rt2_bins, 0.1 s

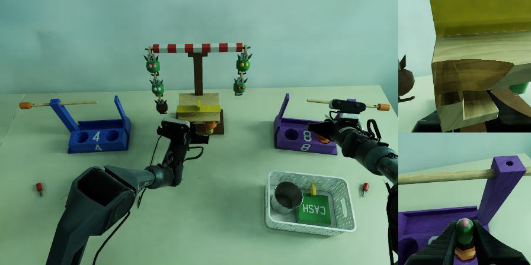R 483 -403 113, 76 -16 -63, -21 -98 -1, 21. L 532 32 84, 96 -24 -13, -24 -97 0, 23. Camera 16 -12 766, 56 1 -83, 0 -100 -2

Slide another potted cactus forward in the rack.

0 127 127 128 129 129 127 228 128 128 128 128 128 128 210
